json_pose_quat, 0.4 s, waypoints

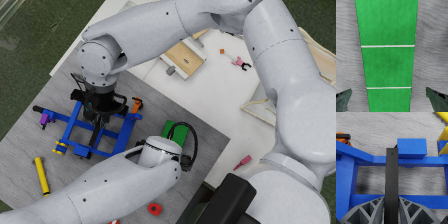R 387 -46 226, -13 49 -86, 96 27 0, 12. L 206 -95 208, 6 -23 -97, 97 25 0, 75. Camera 124 22 1240, 13 -19 -97, -83 -56 0
{"right": {"position": [0.387, -0.046, 0.226], "rotation": [0.210, -0.583, -0.768, -0.162], "gripper": 0.012}, "left": {"position": [0.206, -0.095, 0.208], "rotation": [0.094, 0.607, 0.785, -0.075], "gripper": 0.075}}

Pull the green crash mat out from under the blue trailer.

{"right": {"position": [0.387, -0.047, 0.221], "rotation": [0.209, -0.586, -0.766, -0.163], "gripper": 0.000}, "left": {"rotation": [0.095, 0.607, 0.785, -0.075]}}
